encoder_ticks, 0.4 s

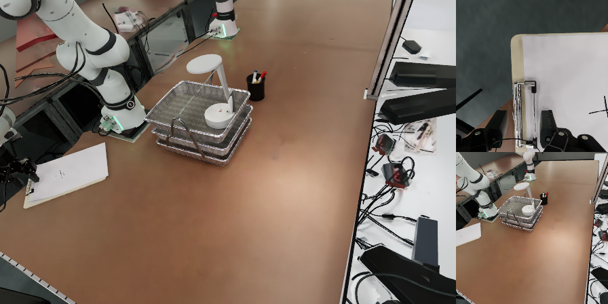R joints -59 21 -47 -143 46 154 78, -168 -430 27, 0 0 -100, 68 73 0, 38. Camera 874 -568 739, -37 57 -74, 90 43 -12
1376,2288,1510,422,2577,3805,2930,38

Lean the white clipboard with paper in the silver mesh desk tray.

1477,2209,1387,399,2444,3780,3027,38
